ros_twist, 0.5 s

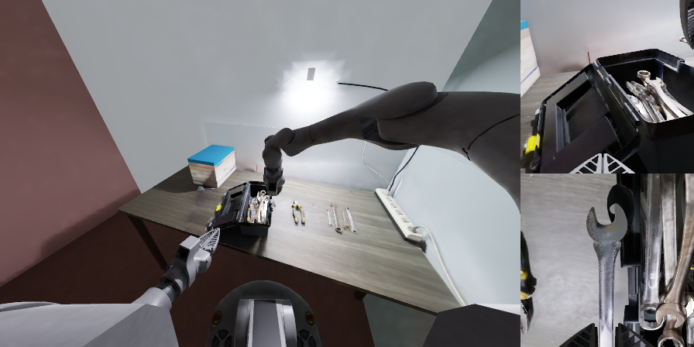R 512 -58 155, 41 -11 -91, 17 98 -5, 12. L 280 201 130, 93 -25 -28, -30 -95 -14, 0. Base. Camera -119 25 652, 86 0 -51, 0 -100 1

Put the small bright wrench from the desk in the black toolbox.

right_twist: {linear: {x: -0.007, y: 0.107, z: -0.030}, angular: {x: -0.01, y: -0.02, z: 0.06}}
right_gripper: {position: 0.000}
left_twist: {linear: {x: 0.000, y: 0.000, z: 0.000}, angular: {x: 0.00, y: 0.00, z: 0.00}}
left_gripper: {position: 0.000}
cmd_vel: {linear: {x: 0.000, y: 0.000}, angular: {z: 0.000}}
